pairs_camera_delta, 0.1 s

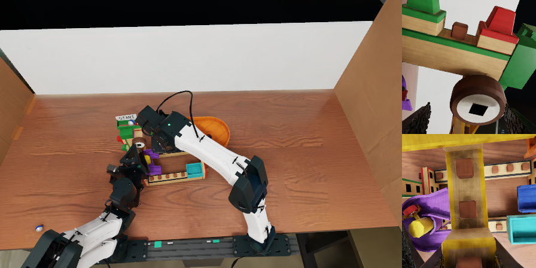R -121 39 860, -13 18 97, 99 -7 15, 31. L -230 66 883, -3 -83 55, -22 -53 -82, 62. Camera 964, 0 -56 -83

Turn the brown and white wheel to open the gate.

R: position x=+2 y=-3 z=-3 rotation rx=+1.2 ry=-0.4 rz=+0.4 grip=-31 | L: position x=+6 y=-16 z=-1 rotation rx=+1.2 ry=+1.3 rz=+0.9
